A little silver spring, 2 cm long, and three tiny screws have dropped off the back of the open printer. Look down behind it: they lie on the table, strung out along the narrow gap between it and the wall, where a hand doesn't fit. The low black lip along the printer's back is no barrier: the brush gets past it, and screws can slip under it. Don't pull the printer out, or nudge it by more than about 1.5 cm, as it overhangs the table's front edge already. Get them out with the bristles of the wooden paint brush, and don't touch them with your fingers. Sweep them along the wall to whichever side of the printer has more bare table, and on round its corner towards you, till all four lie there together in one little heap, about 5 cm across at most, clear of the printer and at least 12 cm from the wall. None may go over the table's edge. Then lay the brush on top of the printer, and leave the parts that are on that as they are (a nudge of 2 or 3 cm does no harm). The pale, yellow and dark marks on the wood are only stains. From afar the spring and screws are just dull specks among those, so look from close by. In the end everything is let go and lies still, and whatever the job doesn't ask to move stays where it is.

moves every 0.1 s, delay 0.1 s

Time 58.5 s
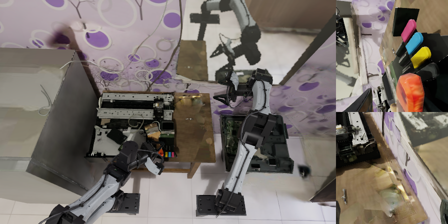C560 R569707403415542531535502594098 L503718333573542553470591470040

L499499503499499519500
L498500503500500521500
L493497503501500521500
L489495503502500520500
L482488501503499517507
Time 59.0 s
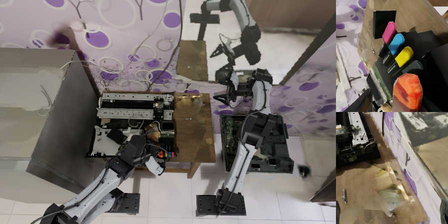C560 R569707403415542531535502594098 L501719331561564547449577461040

L478482500503498515507
L478464503505496510528
L481447508507494505525
L481438511507492502538
L481438510506491501528
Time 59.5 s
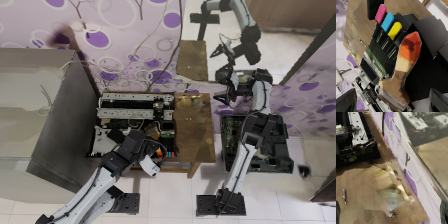C560 R569707403415542531535502594098 L493709329548574547439566456078

L487458508505494501512
L493478506505496500500
L495494503502498501500
L495498502
L496498502
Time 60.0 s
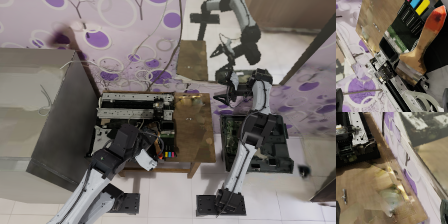C560 R569707403415542531535502594098 L490696331546571553443569456097

L497497502
L498497502
L498497502
L499498501
hold
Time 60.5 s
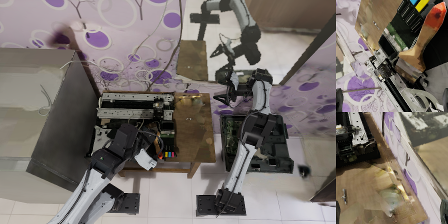C560 R569707403415542531535502594098 L489696331545571554443569456097

hold
hold
hold
hold
hold
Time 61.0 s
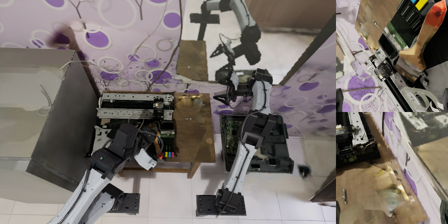C560 R569707403415542531535502594098 L489696332544571554442569456097

hold
hold
hold
hold
hold
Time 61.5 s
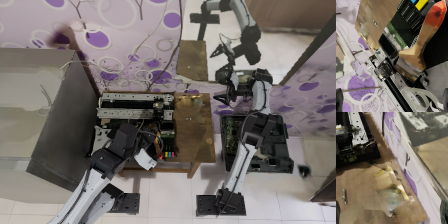C560 R569707403415542531535502594098 L489696332544571554442569456097

hold
hold
hold
hold
hold
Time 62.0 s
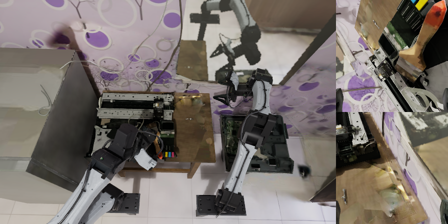C560 R569707403415542531535502594098 L489696332544571554442569456097

done
